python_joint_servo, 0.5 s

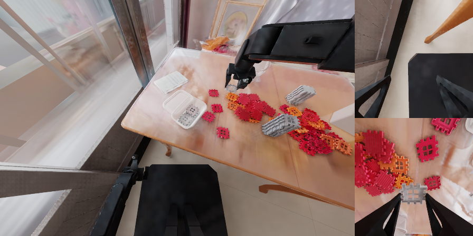R joints -89 38 103 -90 61 66 -58, 597 -241 82, 0 -2 -100, 29 96 -2, 52. L joints -30 -8 3 88 8 -3 -41, 251 265 -295, 30 0 -95, -1 -100 0, 99. Torso joints 120. Base. Camera 219 24 422, 50 0 -86, 0 -100 0
right.servo_j([-1.562, 0.667, 1.802, -1.578, 1.065, 1.145, -1.004])
right.gripper.move(0.052)
left.servo_j([-0.527, -0.146, 0.046, 1.531, 0.139, -0.057, -0.709])
left.gripper.move(0.099)
torso.move(0.120)
base.move(0.000, 0.000, 0.000)

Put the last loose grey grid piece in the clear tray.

right.servo_j([-1.433, 0.574, 1.568, -1.732, 0.957, 1.525, -0.817])
right.gripper.move(0.045)
